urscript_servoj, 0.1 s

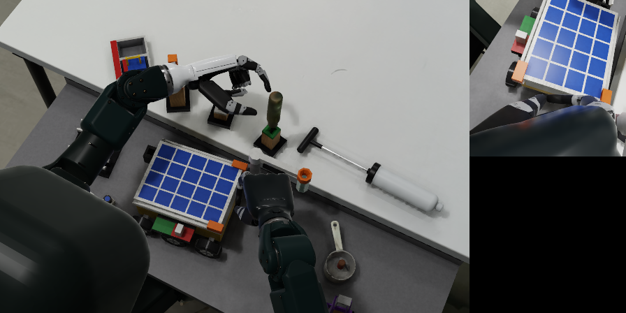R joints -34 -18 33 -7 -45 8 41, 422 0 61, -14 57 -81, 89 43 15, 0, tips -24 106 163, -33 132 192, -35 84 132, -58 91 125, -76 101 110. L joints -50 10 4 40 20 -4 -37, 588 41 154, -1 -100 -7, 100 -2 3, 44, tips 34 76 176, 41 157 192, 45 88 133, 67 94 123, 84 103 107. Camera 14 -225 1214, 38 21 -90, 49 -87 0
servoj([-0.5883, -0.3186, 0.5743, -0.1143, -0.7872, 0.1470, 0.7175]) # right
rq_move(255) # right
set_thumb([-0.024, 0.106, 0.163]) # right
set_index([-0.033, 0.132, 0.192]) # right
set_middle([-0.035, 0.084, 0.132]) # right
set_ring([-0.058, 0.091, 0.125]) # right
set_little([-0.076, 0.101, 0.110]) # right
servoj([-0.8701, 0.1824, 0.0735, 0.6960, 0.3454, -0.0705, -0.6389]) # left
rq_move(141) # left
set_thumb([0.034, 0.076, 0.176]) # left
set_index([0.041, 0.157, 0.192]) # left
set_middle([0.045, 0.088, 0.133]) # left
set_ring([0.067, 0.094, 0.123]) # left
set_little([0.084, 0.103, 0.107]) # left

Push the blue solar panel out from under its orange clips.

servoj([-0.5653, -0.2963, 0.5603, -0.0806, -0.8167, 0.1062, 0.6992]) # right
servoj([-0.8044, 0.2461, 0.1060, 0.5802, 0.2254, -0.1417, -0.7845]) # left
rq_move(124) # left
set_index([0.041, 0.156, 0.192]) # left
